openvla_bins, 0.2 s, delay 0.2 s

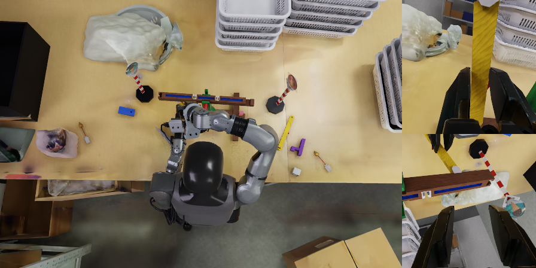R -61 -95 1071, -38 -29 88, -92 9 -37, 35. L -72 -104 1255, 8 -97 22, 97 3 -23, 18. Camera 1340, 0 -22 -98

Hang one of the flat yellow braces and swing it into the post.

128 128 128 128 128 128 111 130 128 128 128 134 126 0
